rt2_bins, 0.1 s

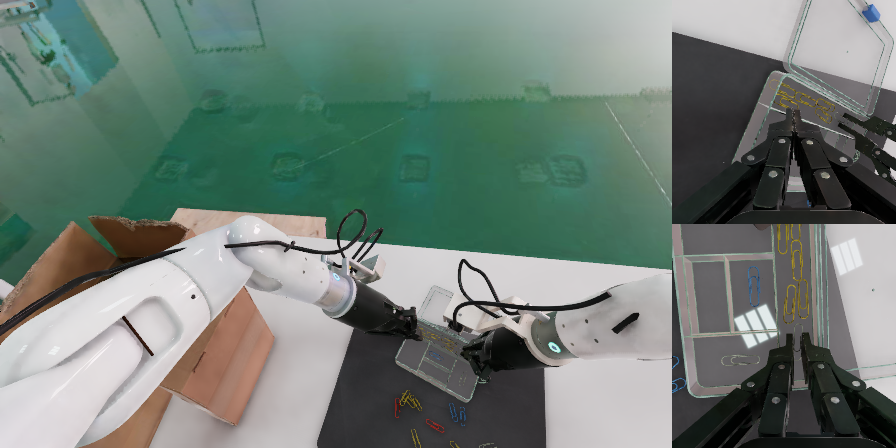R 500 -87 21, 19 28 -94, 94 -34 9, 7. L 510 12 36, 19 -54 -82, 18 -80 57, 0. Camera 225 20 713, 60 25 -76, 26 -96 -12

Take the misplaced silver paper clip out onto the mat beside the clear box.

0 128 128 130 128 128 128 255 128 128 128 128 128 128 255
